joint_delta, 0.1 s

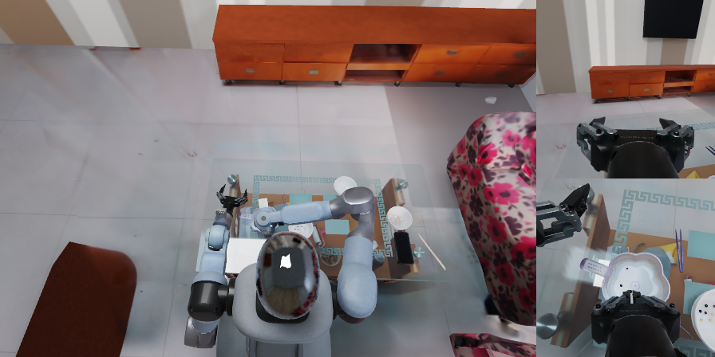R joints 19 76 -76 105 144 -1 75, 390 69 51, 29 5 -96, 18 -98 0, 6. L joints 74 -80 -31 -116 -9 25 6, 537 205 147, 95 -16 -28, -16 -99 0, 103. Camera -97 42 1384, 48 1 -88, 3 -100 1

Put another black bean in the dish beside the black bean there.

R497504498495498500497495
